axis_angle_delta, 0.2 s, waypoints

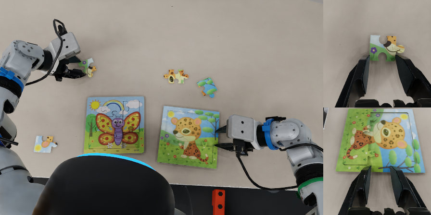R 219 -164 15, -3 74 -67, 100 4 0, 29. L 361 220 11, 32 -47 -82, -83 -56 0, 39. Camera 64 -44 672, 31 4 -95, 14 -99 0

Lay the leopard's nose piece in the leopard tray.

right position: -0.6 -0.2 -0.8; rotation: -0.55 0.80 -0.23 1.8; gripper: 3.0
left position: 0.0 -0.1 0.8; rotation: -0.86 0.50 -0.08 0.5; gripper: 3.5
